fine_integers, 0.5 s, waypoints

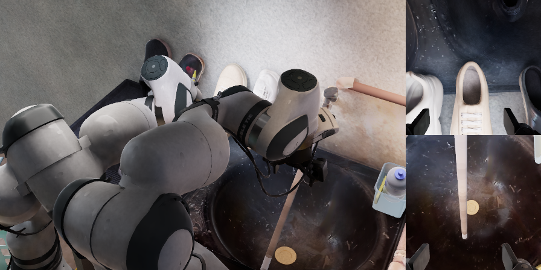R 399 -260 201, 24 0 -97, 0 -100 0, 89. L 553 76 166, 61 -3 -79, 8 100 2, 89. Camera -465 -487 1085, 66 37 -65, 49 -87 0
39866,-26013,20076,-31177,65,-3826,8896,55250,7630,16576,1014,24871,-135,8920

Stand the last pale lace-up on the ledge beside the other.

done
